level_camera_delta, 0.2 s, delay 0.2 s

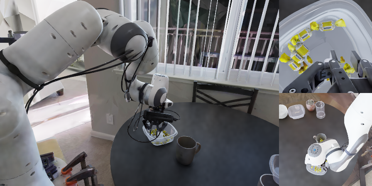R 89 634 844, -5 100 -2, -99 -5 16, 30. Camera 660, 1 42 91, 100 -2 0

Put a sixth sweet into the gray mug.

R502508502502499499499
